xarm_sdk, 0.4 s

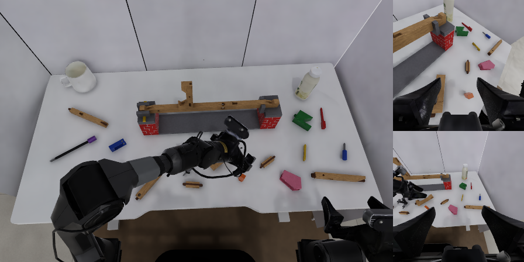R 103 -312 249, 86 3 -51, 2 -100 -2, 100. L 279 -99 122, 31 -59 -75, -75 -64 19, 77. Camera -5 23 834, 44 2 -90, 1 -100 -2
right.set_servo_cartesian([102.9, -311.8, 248.7, -177.3, -59.6, -1.2])
right.set_gripper_position(850)
left.set_servo_cartesian([278.6, -98.9, 121.7, 165.7, -39.6, -40.4])
left.set_gripper_position(658)

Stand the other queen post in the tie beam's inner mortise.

right.set_servo_cartesian([103.0, -311.9, 248.7, -177.3, -59.6, -1.2])
left.set_servo_cartesian([266.0, -44.5, 86.5, 174.0, -20.6, -48.1])
left.set_gripper_position(664)
